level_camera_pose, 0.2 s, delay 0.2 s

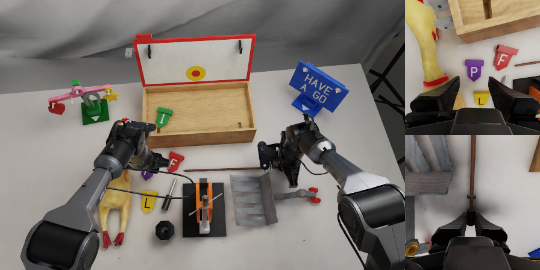R 240 886 315, 2 100 0, -4 1 100, 14. L -164 837 302, 1 100 10, 99 0 -17, 58. Camera 899, 0 90 43, 100 0 0
R560722329502600500496501600014 L459709326501600510599500483058

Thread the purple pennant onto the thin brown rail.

R560709327503600501501499600000 L459709326501600510599500483056
